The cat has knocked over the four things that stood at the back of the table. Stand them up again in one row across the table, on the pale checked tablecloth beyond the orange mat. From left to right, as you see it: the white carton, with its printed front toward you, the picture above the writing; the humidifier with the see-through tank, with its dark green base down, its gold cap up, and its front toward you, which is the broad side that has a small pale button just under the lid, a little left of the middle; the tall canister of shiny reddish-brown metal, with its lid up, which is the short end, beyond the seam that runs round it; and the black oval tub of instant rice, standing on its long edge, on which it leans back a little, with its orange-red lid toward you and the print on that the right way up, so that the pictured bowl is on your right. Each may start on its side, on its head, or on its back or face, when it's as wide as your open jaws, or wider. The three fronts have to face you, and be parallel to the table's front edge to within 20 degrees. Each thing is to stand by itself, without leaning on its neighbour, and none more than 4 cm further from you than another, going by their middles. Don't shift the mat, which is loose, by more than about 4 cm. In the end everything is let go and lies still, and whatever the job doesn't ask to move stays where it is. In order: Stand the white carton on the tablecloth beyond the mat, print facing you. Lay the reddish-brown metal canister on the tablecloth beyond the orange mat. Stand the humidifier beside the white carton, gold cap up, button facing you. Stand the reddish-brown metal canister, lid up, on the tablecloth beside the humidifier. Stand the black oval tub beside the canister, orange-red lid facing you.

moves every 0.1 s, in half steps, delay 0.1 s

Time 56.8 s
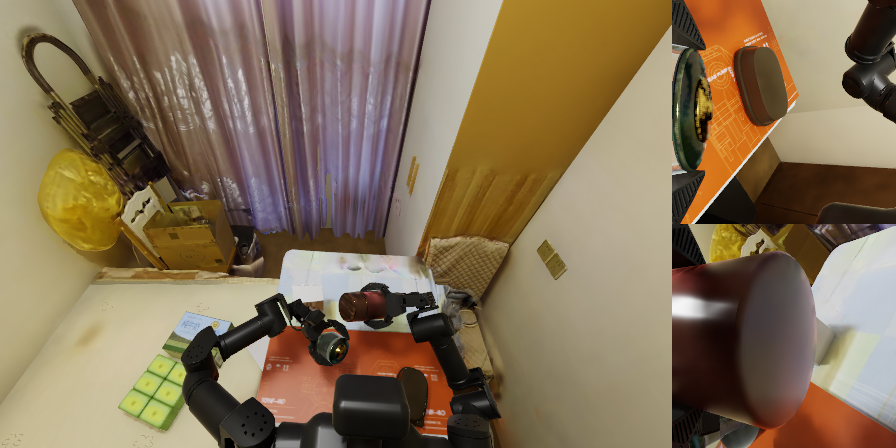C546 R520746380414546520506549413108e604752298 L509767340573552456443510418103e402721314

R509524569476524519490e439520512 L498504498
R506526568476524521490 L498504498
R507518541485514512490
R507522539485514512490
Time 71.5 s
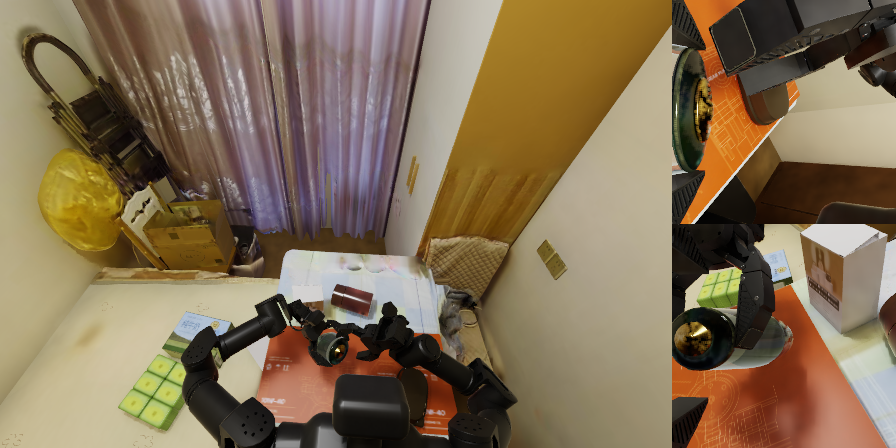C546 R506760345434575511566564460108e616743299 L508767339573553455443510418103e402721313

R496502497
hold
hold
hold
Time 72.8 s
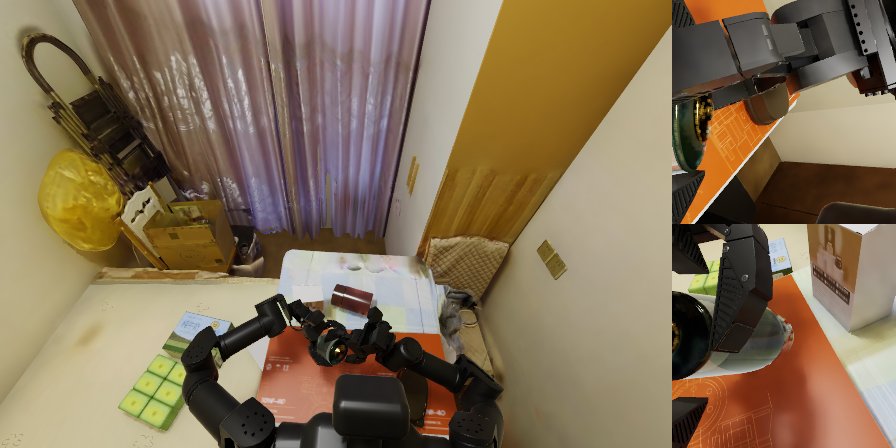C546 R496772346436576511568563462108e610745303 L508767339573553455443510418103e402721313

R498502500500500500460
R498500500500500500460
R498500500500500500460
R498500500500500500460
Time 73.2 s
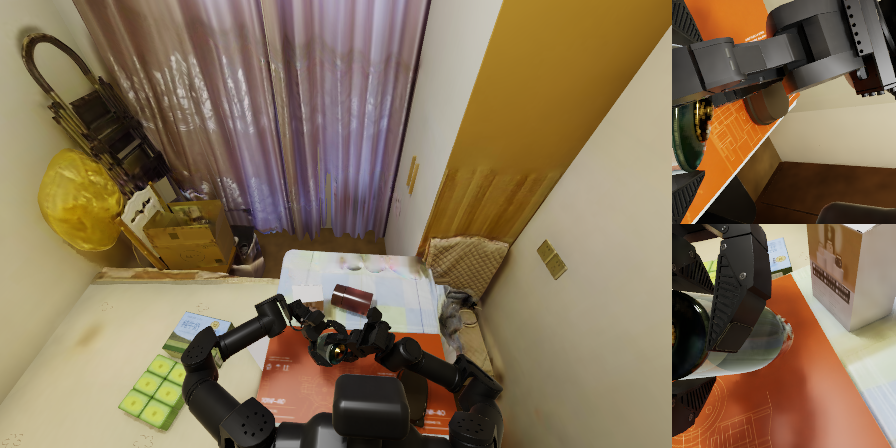C546 R495773346436576511568562462076e610745303 L508768339572553455443509418103e402721313

R500500500500500500460
R500500500500500500460
L500500500500500500514
L500500500500500500507
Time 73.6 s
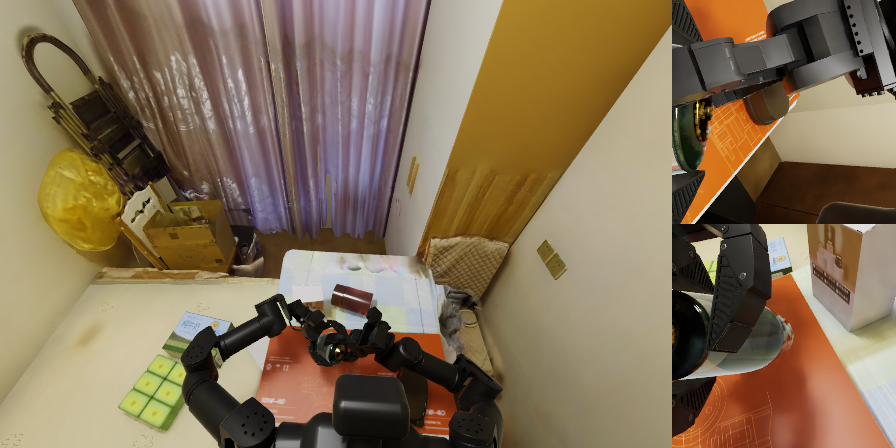C546 R495773346436576511568562462076e610745303 L508768339572553456443509418103e402721313

L500500500500500500505
hold
hold
hold
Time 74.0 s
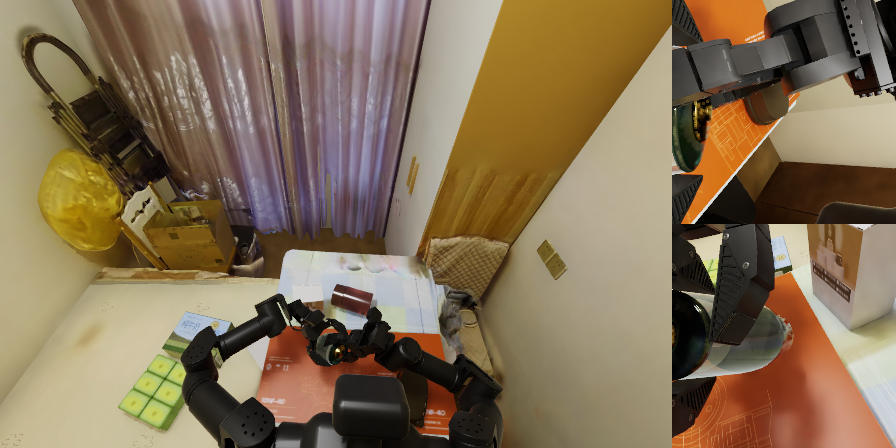C546 R495773346436576511568562461076e610745303 L508767339573553455443510418108e402720313

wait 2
L489492507
L478484515
L467476524
L467476524
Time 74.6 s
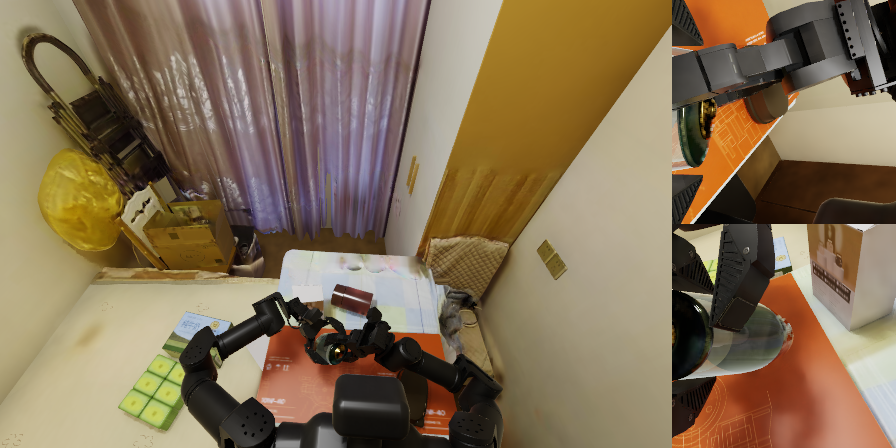C546 R495773346436576511568562461076e610745303 L506765341572552455443509419108e401720313

L472480522
L478484517
L480486515
Re507490505 L483488512
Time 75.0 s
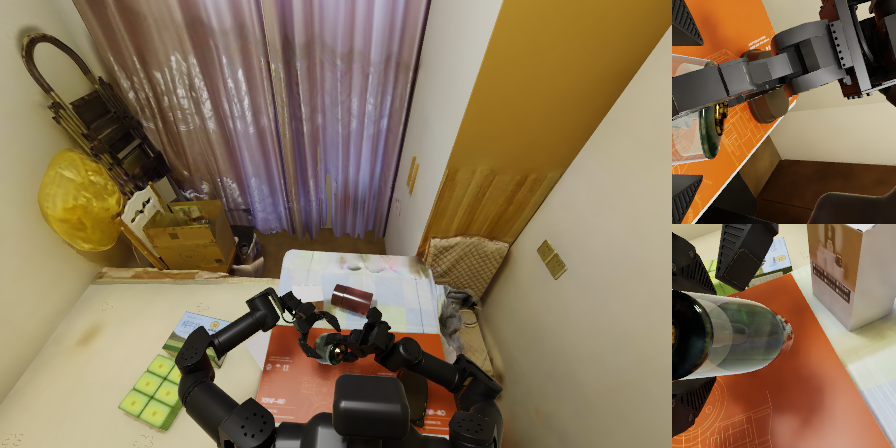C546 R495773346436576511568562461076e610745303 L500761344572552455443509419108e400718312

Re507490507 L487490510
L487492510
L487492510
L487492510
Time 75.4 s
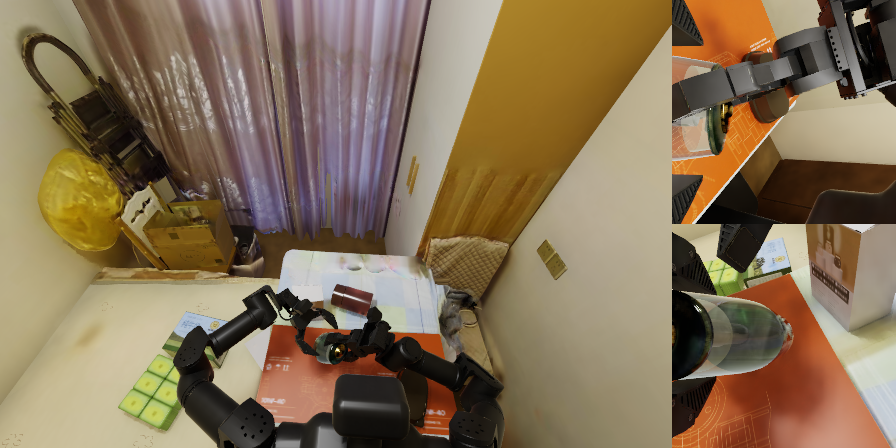C546 R495773346436576511568562461076e611744304 L498760346572552455443509419108e399717312

L489490507
L493494505
L496498502
hold
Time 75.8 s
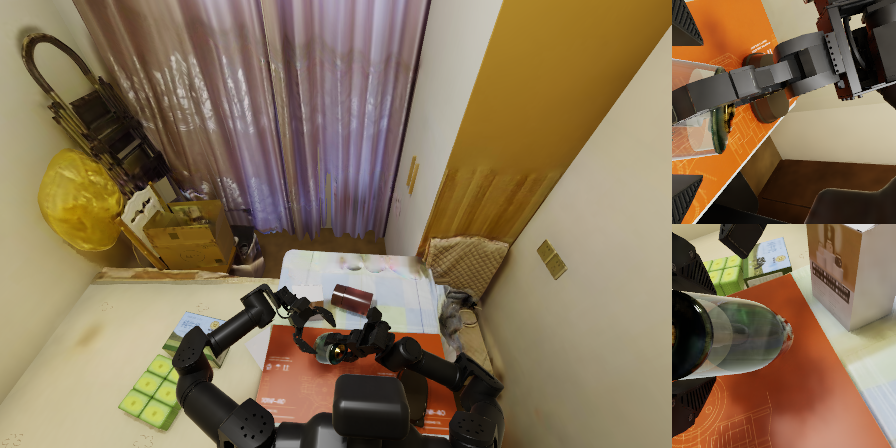C546 R495773346436576511568562461076e611744303 L496758347572553455443510418108e399716312

hold
R516498502494508501490 L499496510503496506500
R535496506490516503490 L500492520508494513500
R558494509486524504490 L503492538512492519500
R570492509482528502490 L506492552515490522500
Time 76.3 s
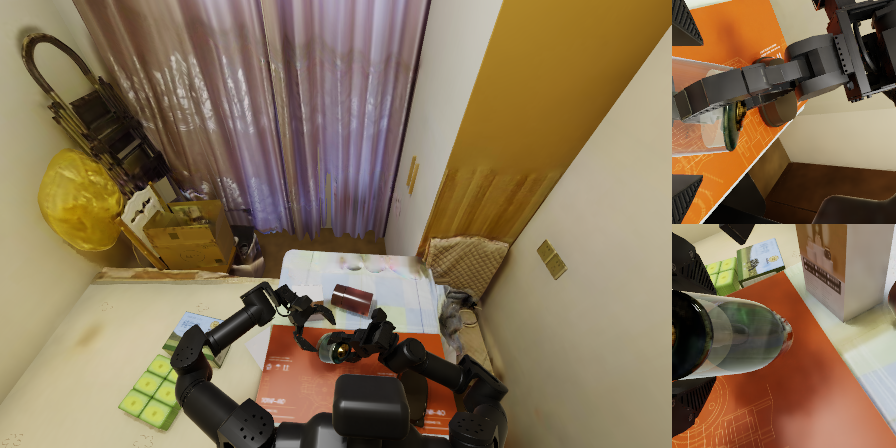C546 R500772347436576512564561453076e613744301 L496758350570559459445508417108e399715312

R545494506488518501490 L506494535510494513500
R545494506490518501490 L509494537512496513500
R559492507484524504490 L505502554513492521500
R547496508490518501490 L507496537510496513500
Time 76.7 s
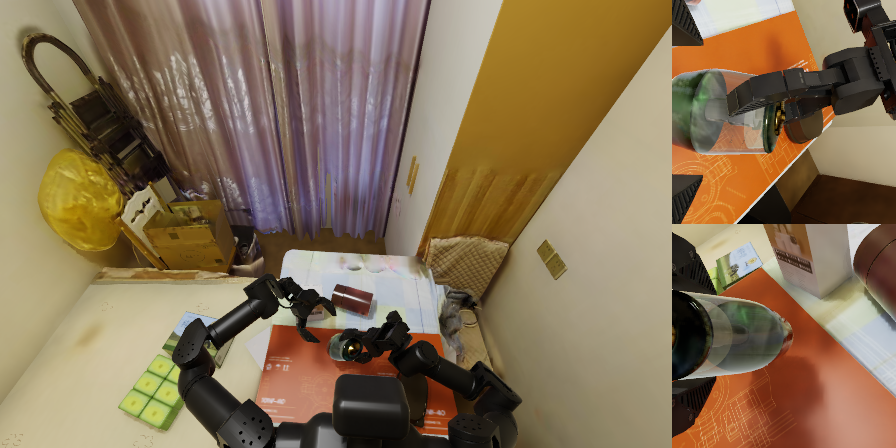C546 R509771348437576514556557440076e619743296 L496758357565569467448509415108e401712315

R545496508488518501490 L505502540510494515500
R559492507482524504490 L505508556513490521500
R548496510490518501490 L509500537508494513500
R547496508490518501490 L505504540508494515500
